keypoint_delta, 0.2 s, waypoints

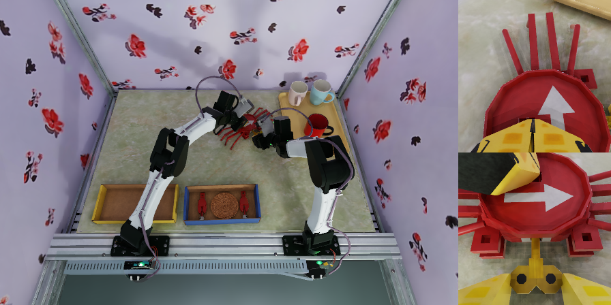R 141 915 632, -46 62 63, 81 0 59, 37. L 80 894 702, 63 66 41, 54 1 -84, 0. Camera 949, 1 86 51, 100 -1 0

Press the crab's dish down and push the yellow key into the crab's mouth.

R495500505509500506491500493 L500511498499504496499505496
